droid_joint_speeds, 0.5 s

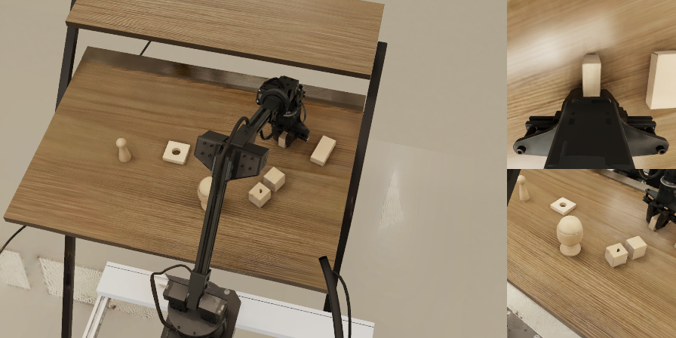R joints -9 36 -11 2 65 9, 412 -74 20, 1 0 -100, -35 -94 0, 15. Camera -420 -183 1182, 54 11 -84, 21 -98 0

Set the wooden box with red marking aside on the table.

[0.00, -0.01, 0.01, 0.00, -0.01, 0.01, 1.00]
